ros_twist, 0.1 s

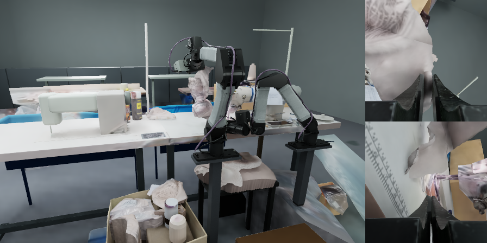R 307 51 42, 96 24 -12, 17 -21 96, 0. L 387 202 371, 92 -20 -34, 37 15 92, 9. Camera -827 626 438, 92 -25 -29, -26 -97 0

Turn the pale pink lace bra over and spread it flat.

right_twist: {linear: {x: 0.000, y: 0.000, z: 0.000}, angular: {x: 0.00, y: 0.04, z: 0.01}}
right_gripper: {position: 0.000}
left_twist: {linear: {x: -0.004, y: 0.003, z: 0.004}, angular: {x: -0.02, y: -0.01, z: 0.02}}
left_gripper: {position: 0.000}
